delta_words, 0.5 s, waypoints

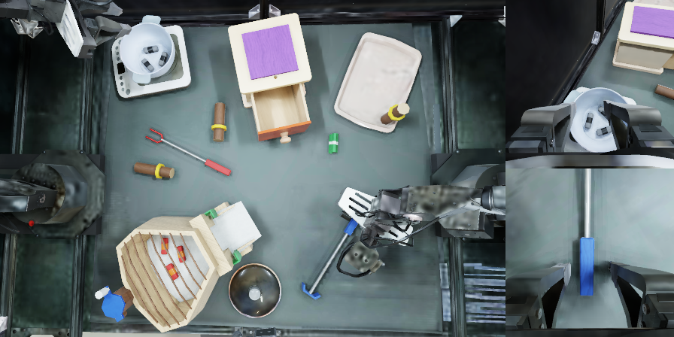R 210 690 -57, -15 96 -22, -84 -1 55, 42. L -268 523 331, 63 71 33, 44 3 -90, 33. Camera 702, -3 100 9, 100 3 0

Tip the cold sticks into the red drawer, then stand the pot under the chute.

R right 2 down 2 tipaway 0 close 1 L left 28 down 32 away 30 tipnear 2 ccw 5 tipright 4 close 1
